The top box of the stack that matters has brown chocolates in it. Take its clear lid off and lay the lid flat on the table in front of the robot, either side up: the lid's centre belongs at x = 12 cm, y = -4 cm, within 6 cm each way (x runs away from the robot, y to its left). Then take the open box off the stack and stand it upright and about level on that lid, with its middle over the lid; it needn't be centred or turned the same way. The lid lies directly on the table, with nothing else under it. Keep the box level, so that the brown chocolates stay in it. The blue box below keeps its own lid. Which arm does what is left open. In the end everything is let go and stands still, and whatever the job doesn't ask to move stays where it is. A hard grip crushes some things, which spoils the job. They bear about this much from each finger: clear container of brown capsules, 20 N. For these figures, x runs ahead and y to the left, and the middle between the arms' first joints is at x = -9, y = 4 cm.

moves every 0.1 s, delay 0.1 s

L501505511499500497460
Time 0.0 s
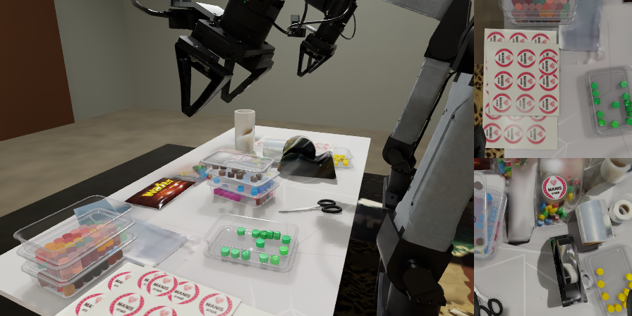C520 R543523484459587528547494588098 L487522361459589522541496591098

L501510522497499494460
L502518539496499491460
L502523546495496489460
L503525552495494489469
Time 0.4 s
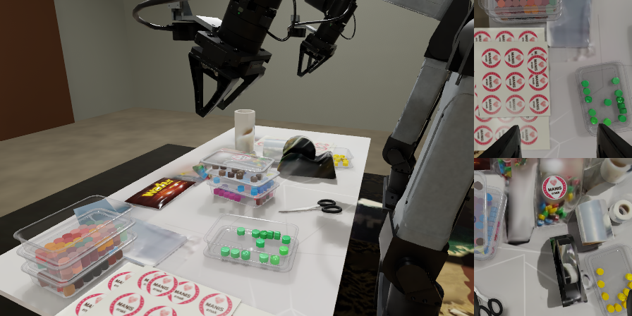C520 R543523484459587528547494588098 L487527371466592521545496589041

L502525554495492490488
L502526556495491491500
L502527557495490491500
L502527557495490491500
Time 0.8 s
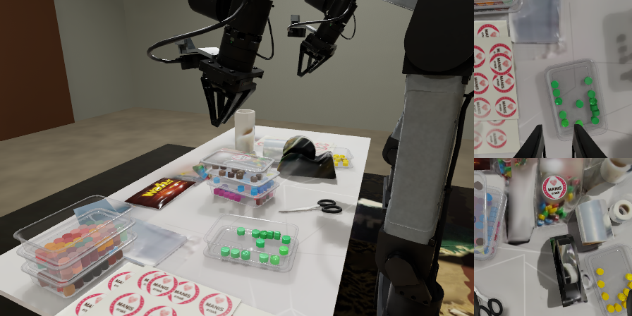C520 R543523484459587528547494588098 L489536391477596516546496589020

L502527557495491491500
L503527557495492490500
L504528556494492490500
L506529556493493489500
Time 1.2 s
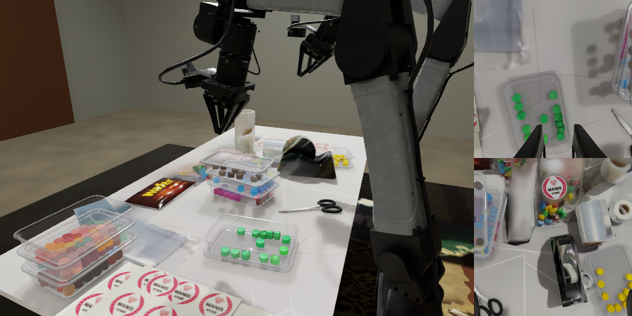C520 R543523484459587528547494588098 L489546414484598512542495590020

L509531554493493488500
L512536545495494488500
L513527521495495490500
L512515501495496492500
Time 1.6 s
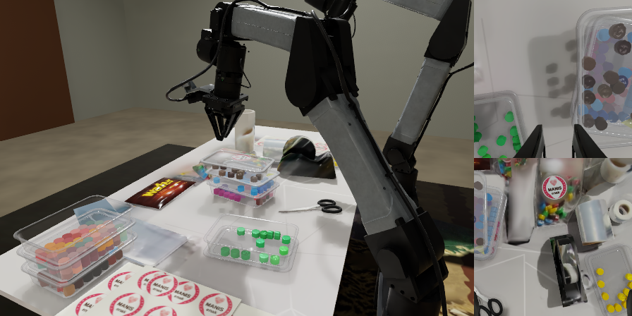C520 R543523484459587528547494588098 L489556435491599510540494592020

L510502492496496495500
L506498492497497497500
L505498493498498497500
L505498493498498498500
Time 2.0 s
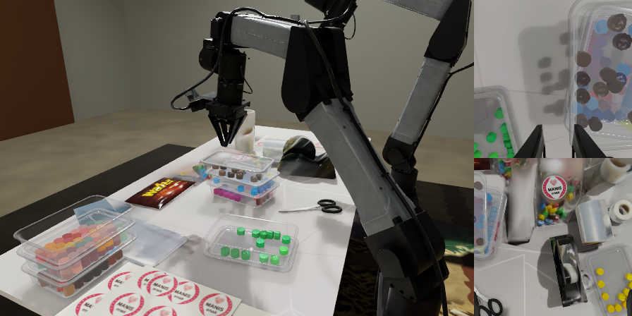C520 R543523484459587528547494588098 L491559436494600508538495592020

L505499493498498498500
L505500493497499498500
L504500493497499498500
L504500493497500498500
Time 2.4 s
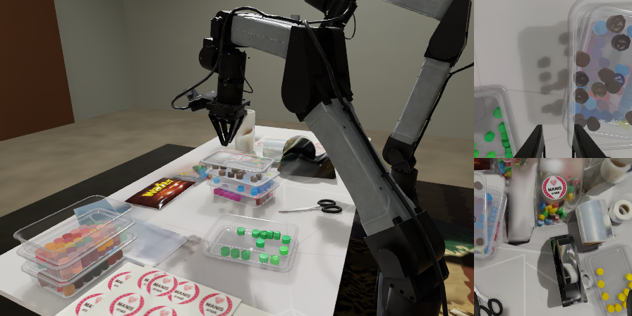C520 R543523484459587528547494588098 L491559436495599508537494593020

L504500493497500498500
L504500493497500498500
L504500493497500498500
L505500493497500498500
L505500493497500498500
L505501493497500498500
L505501493497500497500
L505501493497500498500
L505501492497500498500
L505501492496500498500
L505501492496500498500
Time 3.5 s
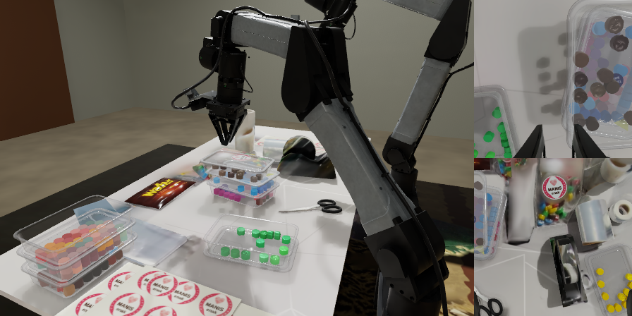C520 R543523484459587528547494588098 L491559436495599509536494593020

L504500493497500498500
L504500493497500498500
L504500493497500498500
L504500493497500498500
L504500493497500498500
L505506495497500498500
L506512496497500498500
L507522500496500496500
L506526507497500497500
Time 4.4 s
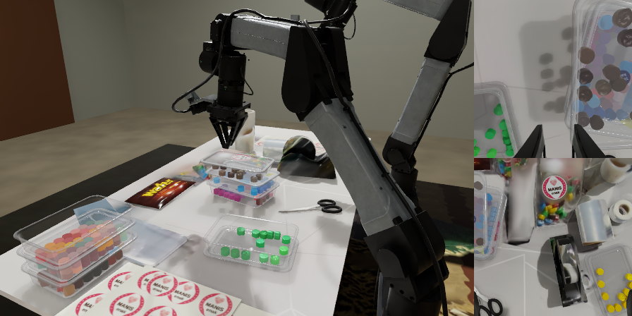C520 R543523484459587528547494588098 L492561434497600505536496593020

L504525515499501497500
L503532517497501495500
L503534516496501494500
L504531511495501493500
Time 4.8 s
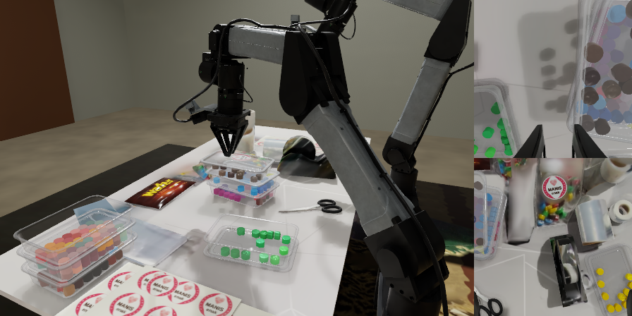C520 R543523484459587528547494588098 L492567436500600502536498593020

L507520502495501494500
L508511498496500495500
L509507496496500496500
L509508496495500495500
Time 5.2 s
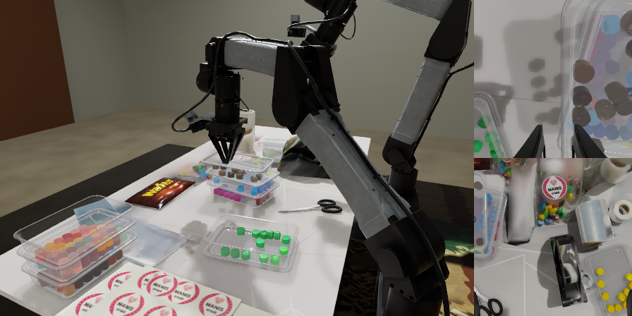C520 R543523484459587528547494588098 L491571439502600502536497593020

L509508495495501495500
L509508495495501496500
L509508495495501496500
L508507494495501496500
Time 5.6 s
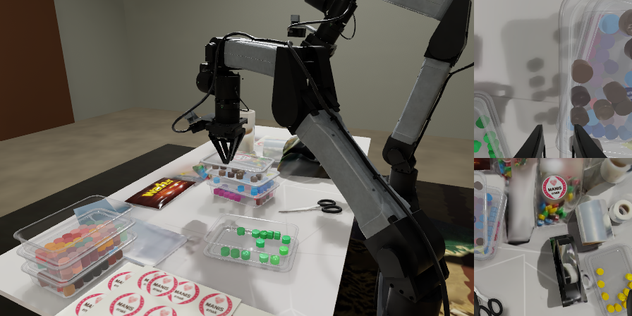C520 R543523484459587528547494588098 L492572439502600502536497593020

L507504494495500497500
L506501493496500497500
L505499492496500498500
L505499492496500498500
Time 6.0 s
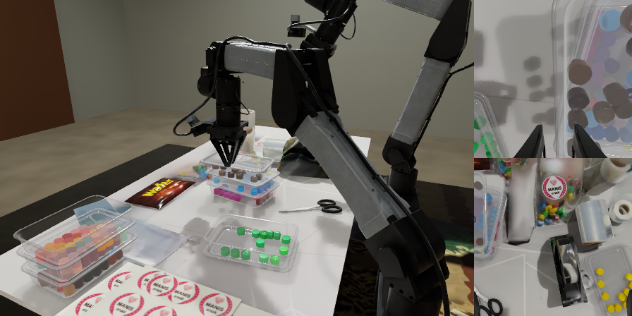C520 R543523484459587528547494588098 L492573440503600501536498593020

L505499492496500498500
L505499492496500498500
L505499492496500498500
L504499492496500498500
L504499492496500498500
L504499492496500498500
L504499492496500498500
L504499492496500498500
L504499492496500498500
L504499492496500498500
L504499492496500497500
L505499492496500497500
L505499492496500497500
L506502492497500497500
L507505492497500497500
L507507492497500497500
L505505494
L500500500500500500500
L500500500
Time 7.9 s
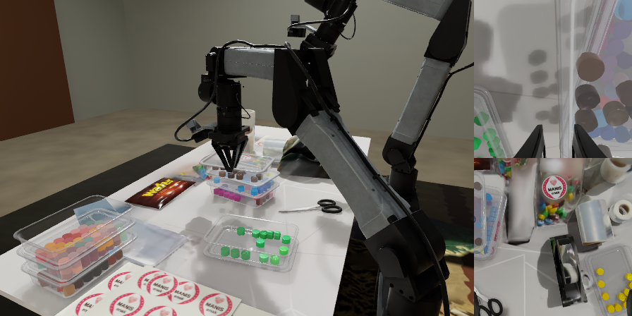C520 R543523484459587528547494588098 L494576437506600497536501593020

hold
L501502499
L501502498
L501502498499500499487
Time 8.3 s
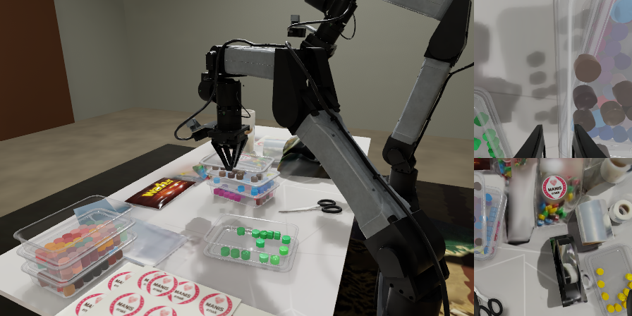C520 R543523484459587528547494588098 L494575438505600498536500593020

L501502499499500499487
L501502498499500499494
L501502498
L501502498
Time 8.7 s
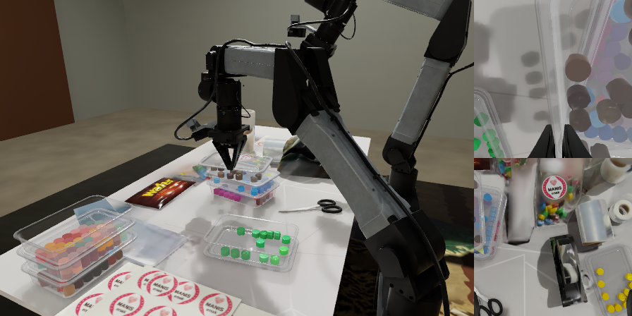C520 R543523484459587528547494588098 L494575438505600498536500593008

L501502498
L501502498
L501502499
L502502499
L502502499
L501501499
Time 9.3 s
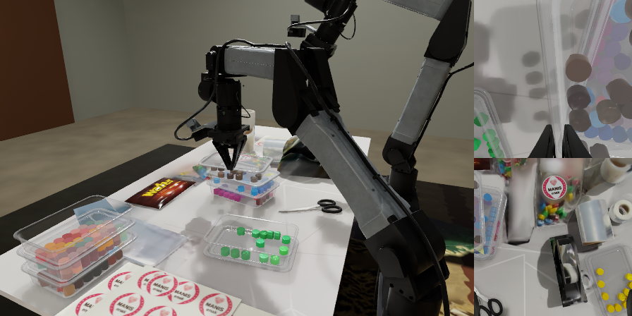C520 R543523484459587528547494588098 L494575438505600498536500593008

L501501498
L501501498
L502501498
L502501498
L502501498
L501501498
L502501498
L502501498
L502501498
L501501498
L501501498
L501497499500500500500
L502494499501500501500
L502488498
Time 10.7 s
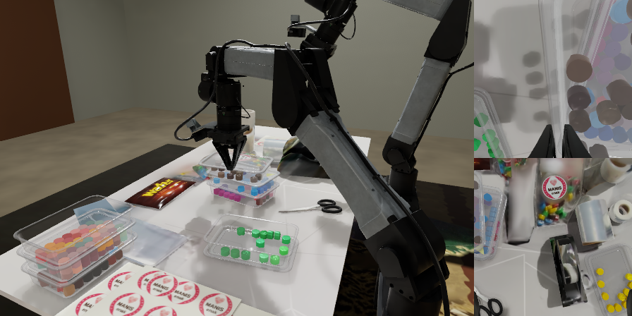C520 R543523484459587528547494588098 L493576438505600498536500593008

L502482497503500502500
L510477490
L518473484
L530473478503498502500
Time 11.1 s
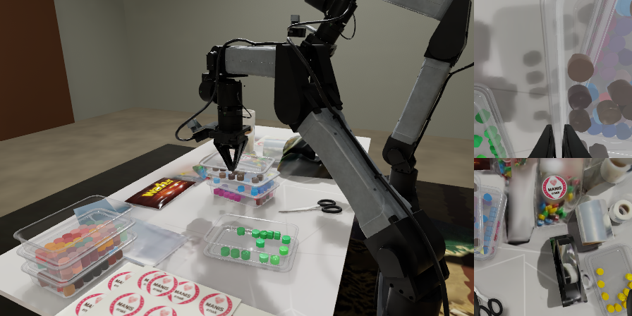C520 R543523484459587528547494588098 L496575435507600495536502593008

L535474481507495505500
L541476482511493508500
L540479489516492511500
L537483496520491513500
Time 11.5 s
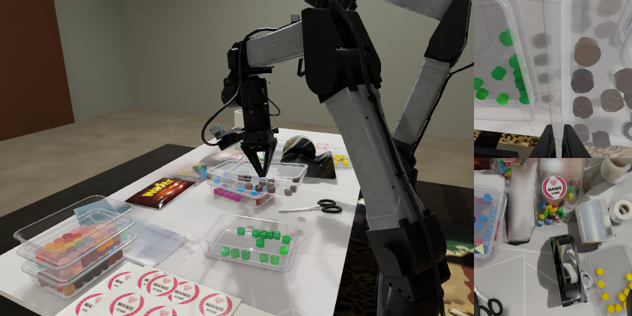C520 R543523484459587528547494588098 L514572416514597481535513593008

L536487500522490514500
L537491501522489513500
L538493502523488512500
L538502503523487511500
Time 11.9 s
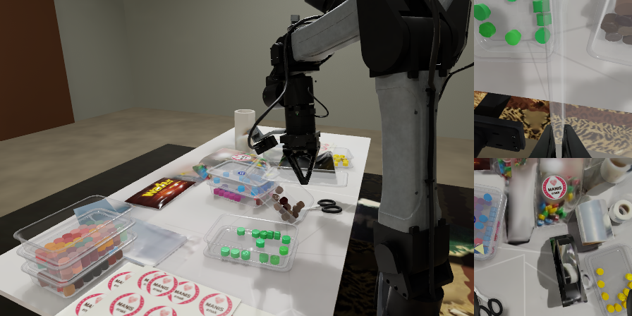C520 R543523484459587528547494588098 L533570401511597480530515594008

L539511503522487510500
L532525510522487509500
L527535517523486507500
L514540529524488506500
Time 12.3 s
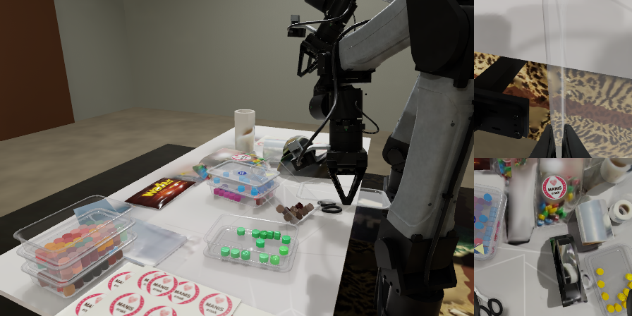C520 R543523484459587528547494588098 L549576386507598480524518595008

L507540538525490505500
L500534549526493504500
L497529552526495504500
L495521553525497503500
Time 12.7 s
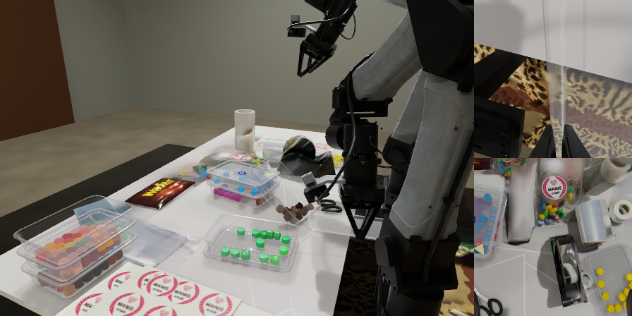C520 R543523484459587528547494588098 L553588382506598480517519597008

L495516551524498503500
L495508549523498503500
L495503547522499503500
L496501545521499503500
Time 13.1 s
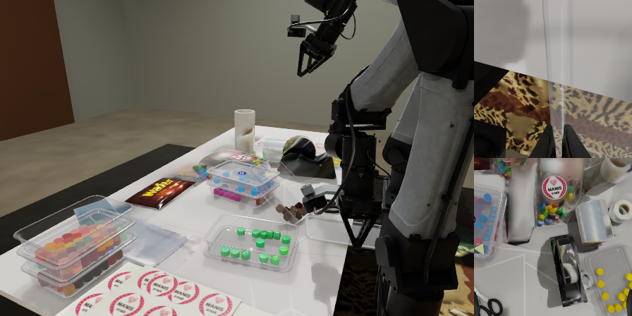C520 R543523484459587528547494588098 L553593383505598483515516598008

L496500544521499503500
L496500543520499502500
L495499542520499502500
L495499540519499502500
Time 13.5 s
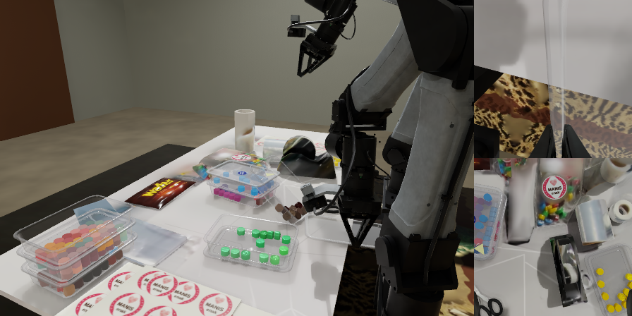C520 R543523484459587528547494588098 L553594385505599486515513598008

L496499536517499502500
L497498532515499502500
L497498527513500502500
L497498521510500501500
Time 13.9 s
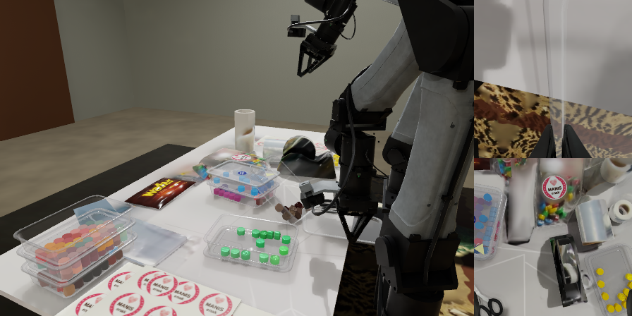C520 R543523484459587528547494588098 L552594390504600494514506599008

L498498516507500501500
L498499510504500501500
L499499506
L499499504
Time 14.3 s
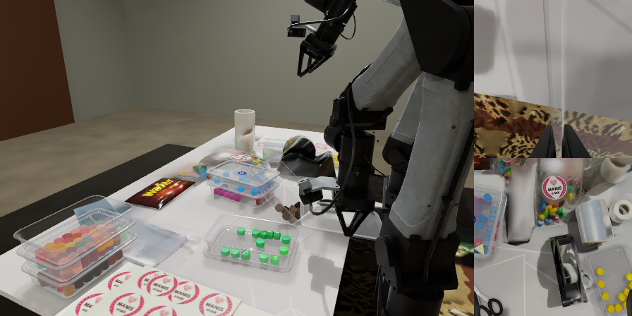C520 R543523484459587528547494588098 L552594394504600500514499599008

L499499502
hold
hold
L500501498
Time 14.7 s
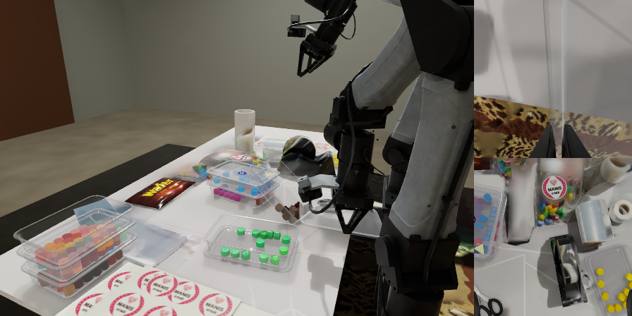C520 R543523484459587528547494588098 L552593395503600502514498599008

L500501498
L500501498
L500501498
L501501498
L501501498
L501501498
L500501498
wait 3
R500507493499501501460 L501497499
R501514486498502503460 L502494498
R502525474497503505460 L507489497
R501527465498503507466 L511485495
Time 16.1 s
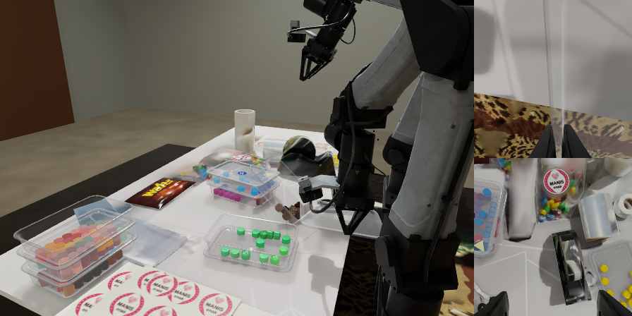C520 R544528481460588526548496588054 L552593394503600500514500599008

R499531459499504509475 L518486492
R497535458499506510492 L523488488
R496539458498508510500 L523492487
R495538460498509510500 L520496485
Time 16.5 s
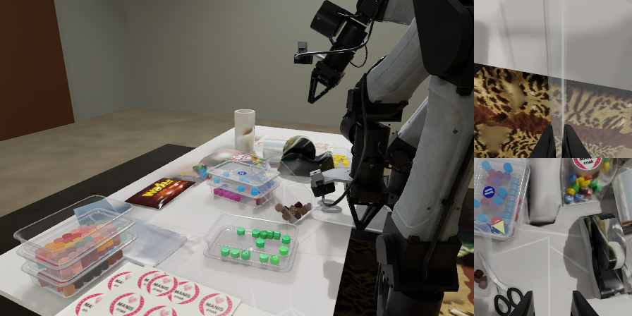C520 R546542465457588522546500589026 L558589393503600502517498599008

R494537461498511511500 L514499485499497499500
R494537462497512511500 L511500486499497500500
R493539463497513512500 L506501490499497500500
R491539465496514512500 L503501492
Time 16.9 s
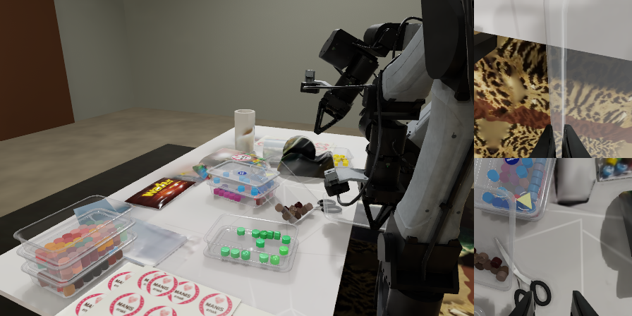C520 R547558449454587520545503589026 L564588390503600502516498599008

R485539470496514512500 L500502494
R480537475496514513500 L499502494
R476531483496513513500 L499502494
R474526486496511512500 L499502494
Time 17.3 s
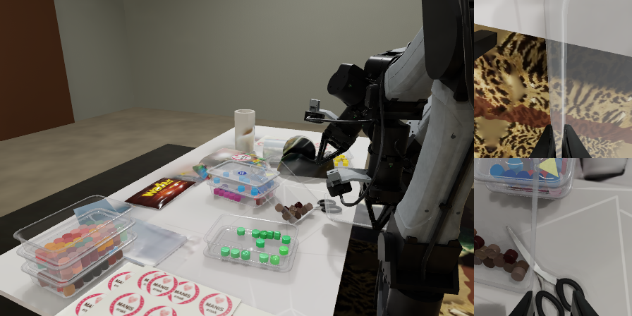C520 R546574438452585521550507586026 L564588390503600502515498599008

R476515491496509511500 L500501496
R479506493497506511500 L500500498
R485500496498504509500
R491498498500503506500
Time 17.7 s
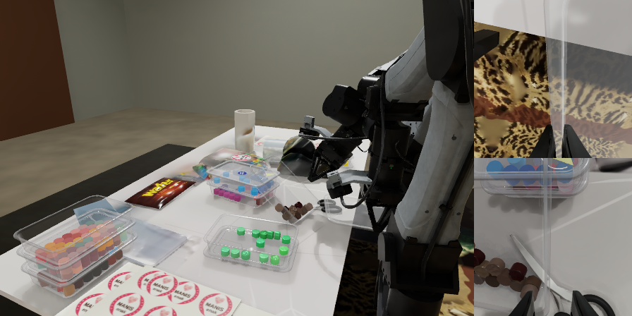C520 R541581435449583522555512583026 L564588389503600501514498599008

R495498500500502504500
R497498501501502503500
R498499502
R499499502
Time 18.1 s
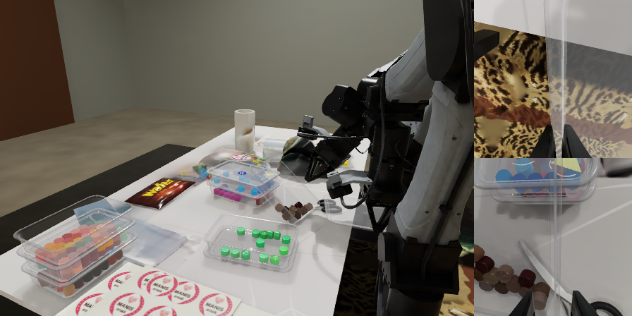C520 R540581434446581522556515582026 L564588389503600501514498599008

hold
hold
hold
hold
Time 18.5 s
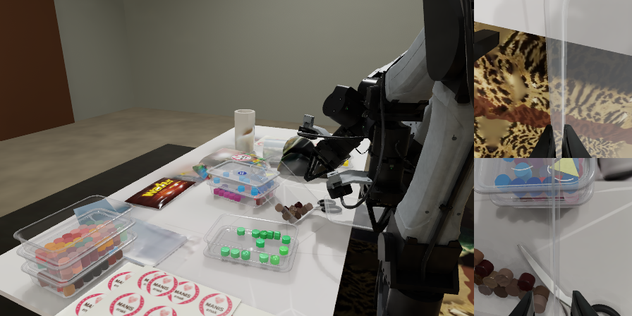C520 R539580435445580523556515581026 L564588389503600501514498599008

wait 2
R499502500
R497505501
R496506501
R495507502
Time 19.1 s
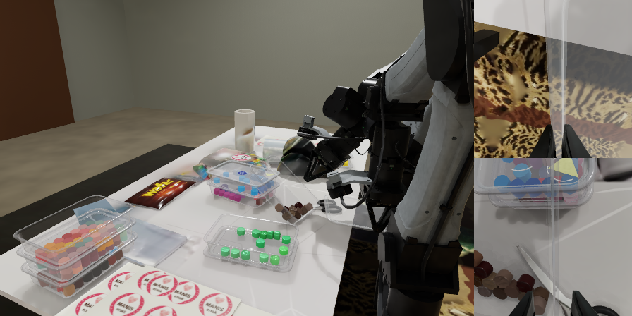C520 R539581435445580524557515581026 L564588389503600501514498599008

R493507502
R493507501
R493507501
R493507501
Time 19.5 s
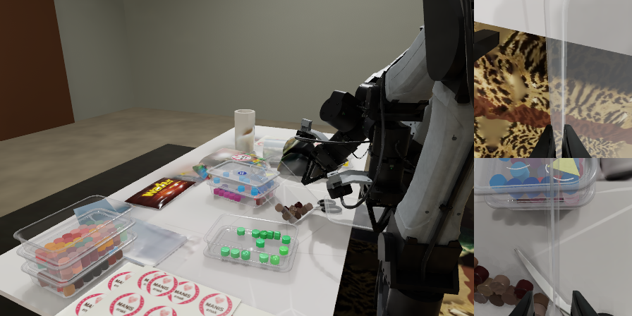C520 R538583435445580524557515581026 L564588389503600501514498599008

R494506501
R494507500
R494508500
R495507500
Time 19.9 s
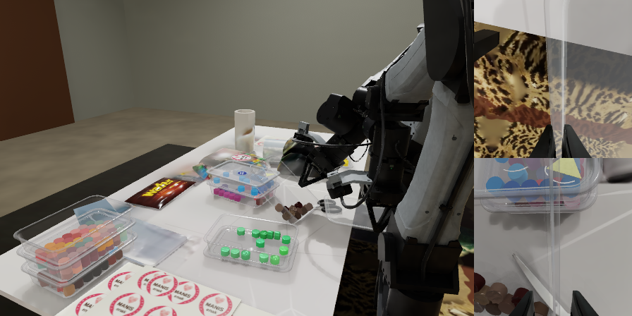C520 R536585436445580525557515581026 L564588389503600501514498599008

R494507500
R494507499
R494506499
R497505499
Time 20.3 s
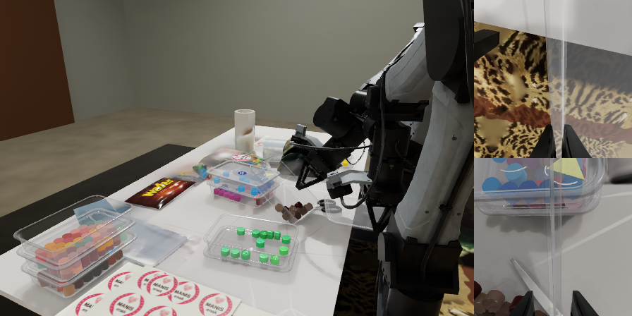C520 R535587436445580525557514581026 L564588389503600501514498599008

R497502499
R499502499
R499502499
R500503499
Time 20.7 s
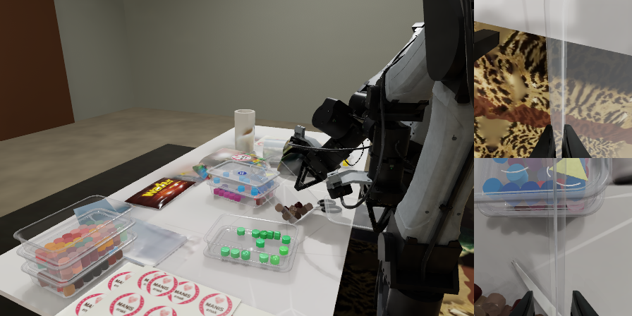C520 R534587436444579524557515581026 L564588389503600501514498599008

R500503499
hold
hold
hold
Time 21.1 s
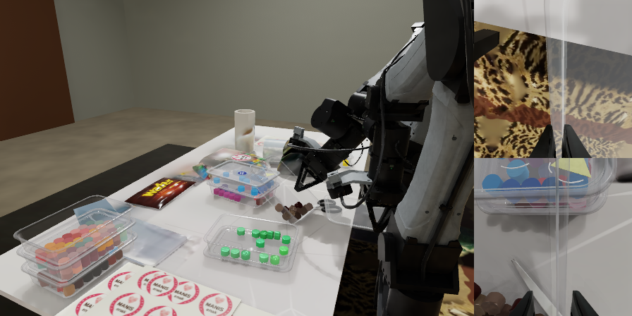C520 R534588436445580523556515581026 L564588389503600501514498599008

hold
hold
R501500503500500500480
R502500504500500500480
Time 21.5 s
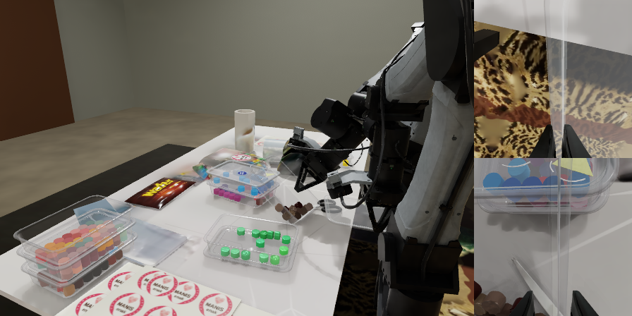C520 R534588436445580523556515582020 L564588389503600501514498599008

R502500504500500500491
R502499501
R502499501
R502499501
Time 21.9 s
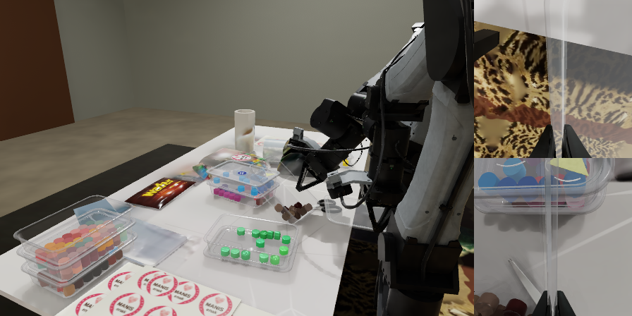C520 R534588436445581523556515582005 L564588389503600501514498599008

R502499501
R502499501
R502499501
hold
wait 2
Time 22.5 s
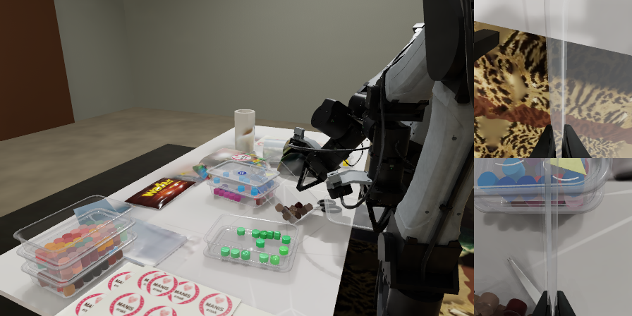C520 R535588437445581522556515582005 L564588389503600501514498599008

hold
hold
hold
R499496501
R499494501
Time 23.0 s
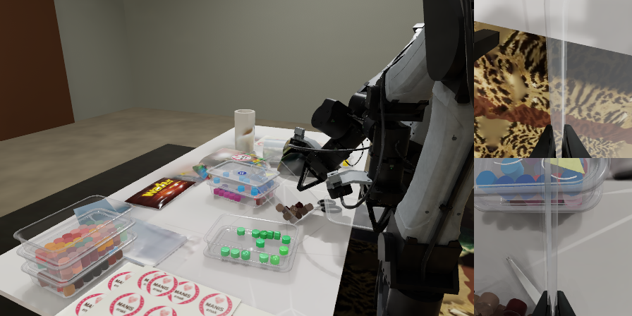C520 R535588437445581523556515582005 L564588389503600501514498599008

R498489501500500500500
R495484500499499499500
R491477502498496497500
R489472502496493496500
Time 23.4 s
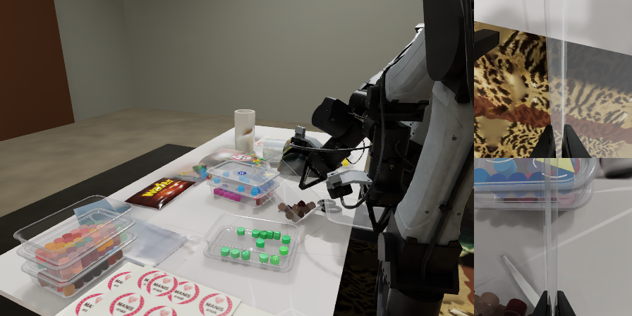C520 R536587438448582523556513582005 L564588389503600501514498599008

R490471505494489492500
R493473506492485488500
R497477509491481484500
R501482509490478481500
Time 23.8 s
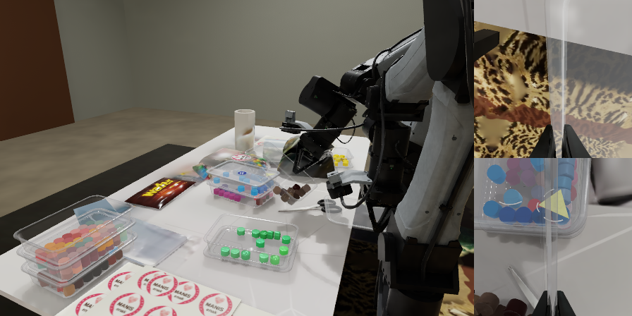C520 R532578443452586517554513583005 L564588389503600501514498599008

R508489510489475479500
R513492510488474479500
R517494511488474480500
R519495510487475480500
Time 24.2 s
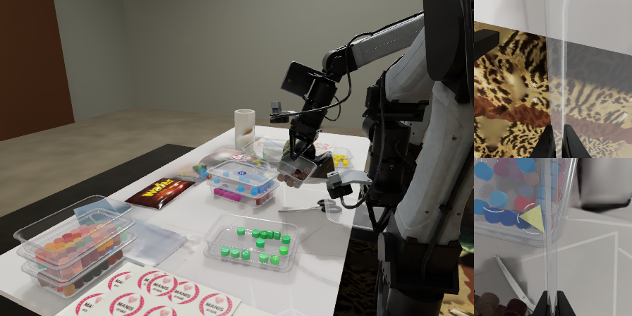C520 R533574451468595504543510590005 L564588389503600501514498599008

R519497508487476482500
R519498507487478483500
R518498504488480486500
R516497502489483488500
